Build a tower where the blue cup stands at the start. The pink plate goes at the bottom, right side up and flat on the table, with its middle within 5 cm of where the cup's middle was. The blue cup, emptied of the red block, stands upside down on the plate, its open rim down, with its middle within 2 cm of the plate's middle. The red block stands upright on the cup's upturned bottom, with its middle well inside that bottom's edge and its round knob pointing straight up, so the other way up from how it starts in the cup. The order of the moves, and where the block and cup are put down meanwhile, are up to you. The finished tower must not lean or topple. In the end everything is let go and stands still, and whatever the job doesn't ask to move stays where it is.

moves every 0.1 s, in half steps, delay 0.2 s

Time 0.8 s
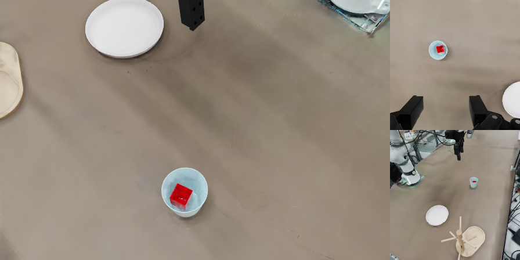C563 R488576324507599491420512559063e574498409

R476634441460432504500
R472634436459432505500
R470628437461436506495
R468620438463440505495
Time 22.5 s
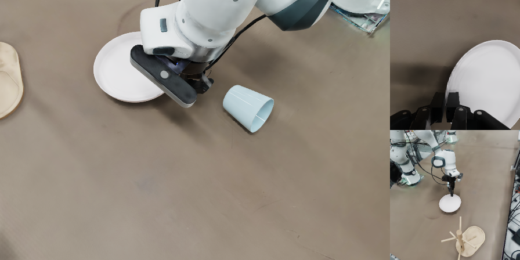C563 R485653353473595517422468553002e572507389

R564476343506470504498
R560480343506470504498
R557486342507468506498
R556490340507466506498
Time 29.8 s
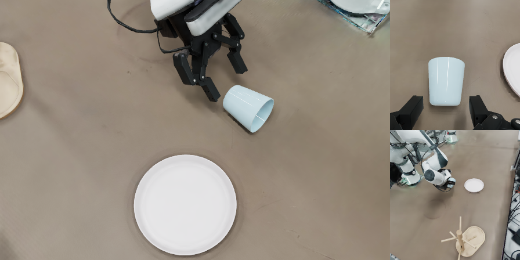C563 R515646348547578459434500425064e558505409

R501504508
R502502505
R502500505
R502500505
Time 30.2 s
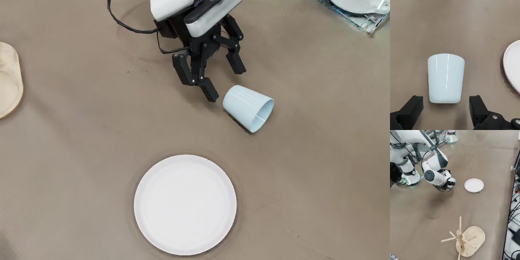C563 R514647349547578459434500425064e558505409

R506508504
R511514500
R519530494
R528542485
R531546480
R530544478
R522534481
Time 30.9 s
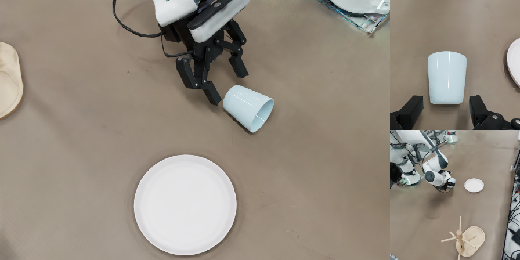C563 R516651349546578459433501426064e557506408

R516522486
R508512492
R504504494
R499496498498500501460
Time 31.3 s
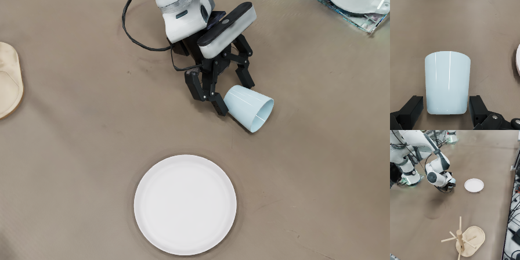C563 R520656346547579459433501426064e555508406

R498490501498500501460
R498490501498500501460
R498490501498500501460
R498490501498500501460
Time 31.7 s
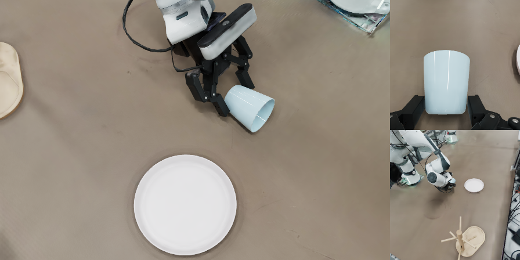C563 R520657346547579459433501426060e555508406

R498492501498500501460
R498492501
R498492501
R498492501
R500492500
R500492500
R500492500
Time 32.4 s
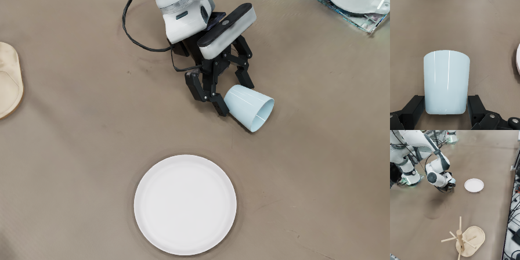C563 R519657346547579459433501426060e555508406

R502492499
R502494499
R502494499
R504496500
R504496500
R504492500503500501490
R504488500504500505490
R506478499512500512490
R508472499520500520490
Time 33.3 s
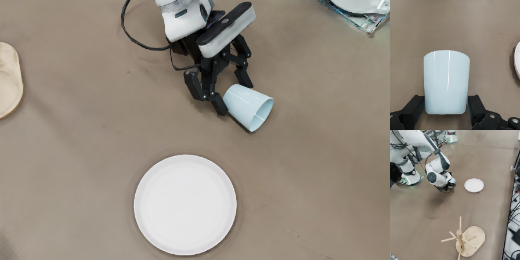C563 R519656346546579459433500426060e555508406

R517466499533500529490
R521462497540500537490
R523462498542502541490
R522466501539502540490
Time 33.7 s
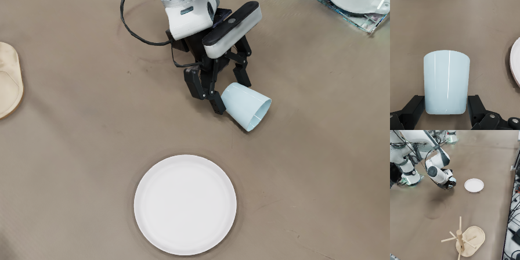C563 R517653346538586466433500426060e561504406

R515470509539504540490
R506474515539504540490
R497472519541504543490
R491470519541504548490
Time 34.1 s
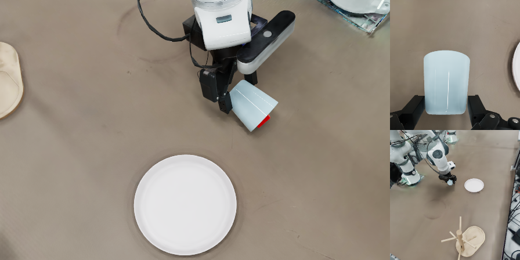C563 R519649345520597485434502425060e572499408

R493460514543504553490
R496450506544504555490
R507438497547506556490
R513428490547506558490
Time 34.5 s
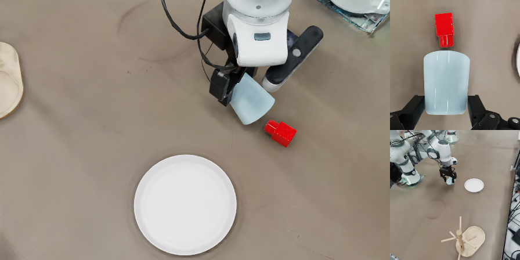C563 R517645348496600507434503425060e578497409

R503430462547506558490
R489436435546504559490
R454462396540504552490
R422492362535504546490
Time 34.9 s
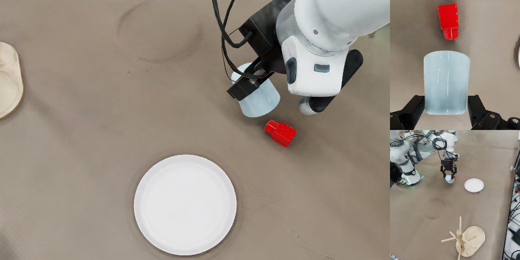C563 R520636347471590531433504425060e583497407

R396518338533504540490
R384534326533504540490
R382540321533506540490
R384540317531506541490
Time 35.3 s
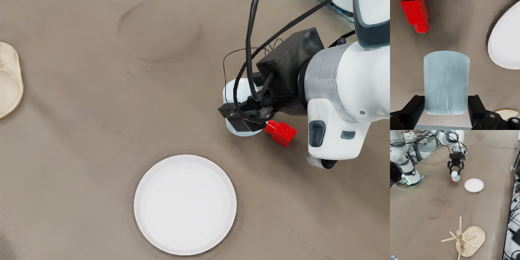C563 R512629331453576545434503425060e579504392

R396546329529504540490
R406548341525504537490
R431560378518502527490
R452568412511502519490
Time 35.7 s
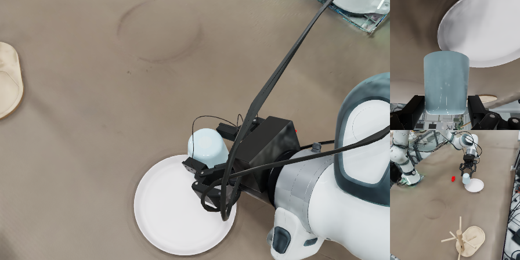C563 R498635311443560556432504426060e572526368

R469554444506500513490
R479536468505500511490
R486516478504500509490
R492504482504498509490
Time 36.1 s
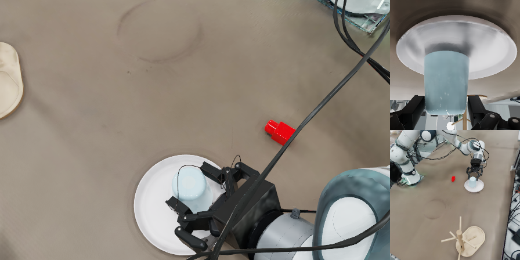C563 R492645300440554559431503427060e570545357

R495500483503498507490
R496500486503498507490
R497500488503498507490
R496502491504498509490
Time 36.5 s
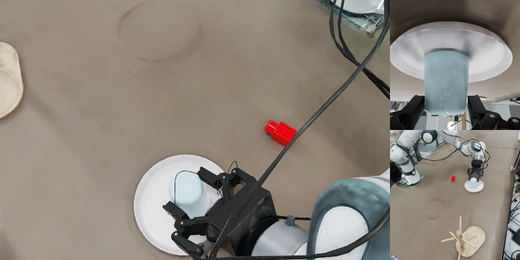C563 R491646299440554559431502428060e570548355

R496502491506498508490
R496502491506498508490
R498502490503498507490
R498502490503498507490
R498502490503498507490
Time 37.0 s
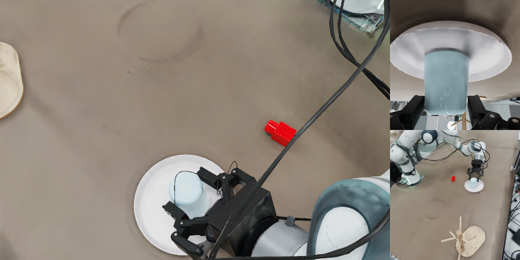C563 R491646299440554559431502428060e570549355

R498502490503498507490
R498502490503498507490
R498502490503498507490
R496502491503498507490
R497502493502498505490
R497502497
hold
R496498500
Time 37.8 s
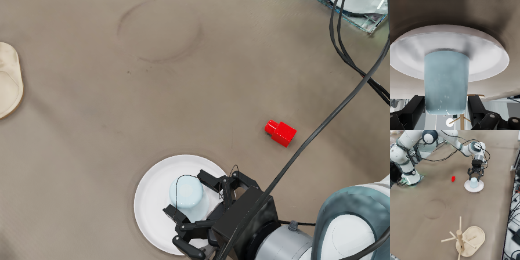C563 R491646298438552559432502427060e571550355

R497498499
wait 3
R498500501501502502514
hold
hold
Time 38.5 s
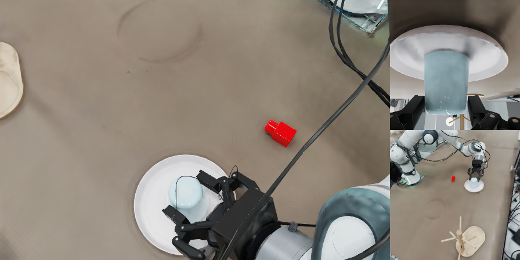C563 R491646298438551559432502427060e571551354

hold
hold
hold
hold
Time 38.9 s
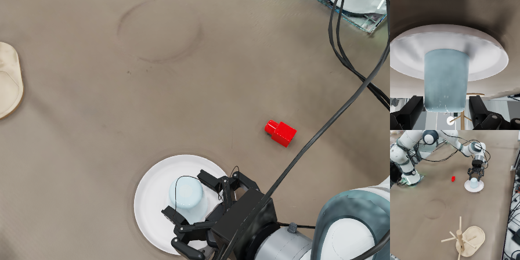C563 R490646298438551560431502427063e571552354

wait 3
R504490498
R505480496
R511446491
R517416488
R534420507486498484500
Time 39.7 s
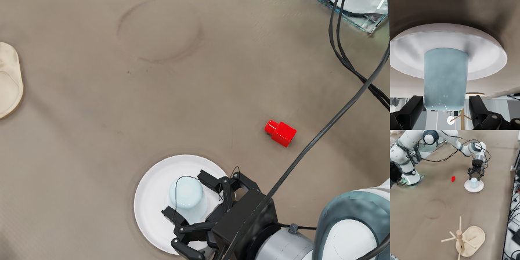C563 R490645297438550560431501428063e571551354

R550434528475496467500
R566464556466494452500
R575486576457492442500
R582500593453492438500
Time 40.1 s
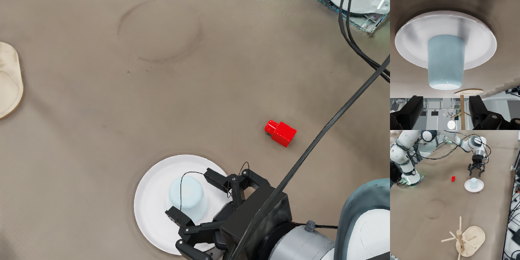C563 R493637295439554558431500428063e572546356

R594506603450492437500
R601508606450492437500
R606506606449490439500
R606504602448490442500
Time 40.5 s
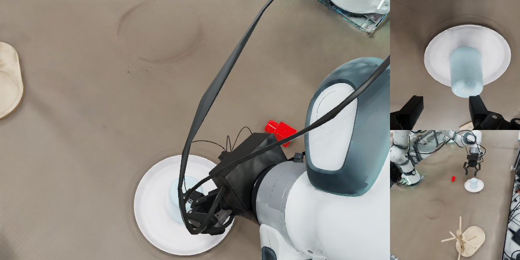C563 R501637302460582540433503426063e567522374

R604502598448492442500
R598498594451492447500
R589496588452494451500
R582494582453494457500
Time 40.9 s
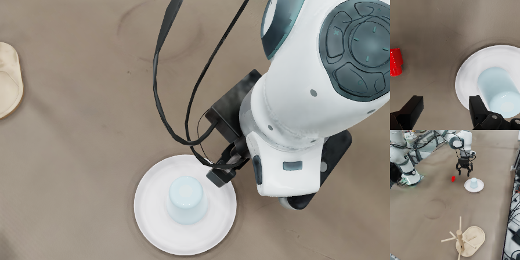C563 R514640313489598518436507423063e567508392

R578496577454494459500
R570496574456496465491
R562496571459496468491
R548500560468498477488
